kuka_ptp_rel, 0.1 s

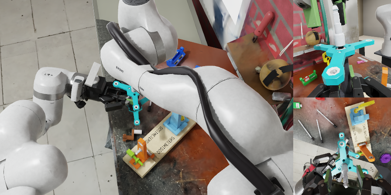R joints 30 9 -16 -101 3 111 82, 588 -58 323, 2 2 -100, -92 -39 -2, 57. L joints 16 59 -26 -74 -54 79 129, 581 -46 220, -50 -87 0, -87 50 0, 22. Camera 2 62 1208, 50 -13 -86, -25 -97 0

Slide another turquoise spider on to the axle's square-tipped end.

R: PTP_REL {A1 -0.24, A2 -0.59, A3 -0.05, A4 0.82, A5 -0.14, A6 -1.42, A7 -0.66}
R: GRIP(56.7)
L: GRIP(0.2)
